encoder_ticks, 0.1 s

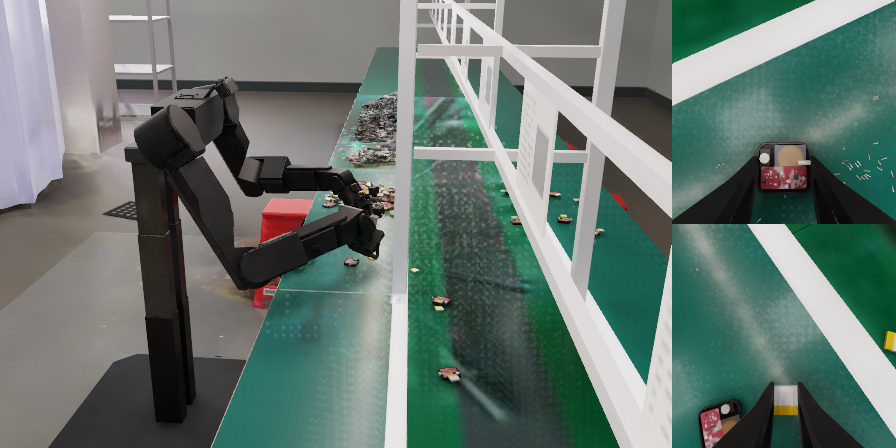R joints -32 7 38 -79 -30 22 66, 479 45 34, 30 52 -80, 85 -52 -2, 17. L joints 11 -39 -12 92 41 -17 -60, 445 308 18, 51 -27 -82, -47 -89 0, 40. Camera 561 -1765 785, -10 93 -34, 99 10 0
1679,2123,2480,1146,1701,2296,2804,17,2170,1609,1915,3093,2519,1853,1365,40

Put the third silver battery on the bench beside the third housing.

1673,2118,2491,1170,1715,2301,2795,0,2170,1610,1914,3093,2519,1852,1365,0
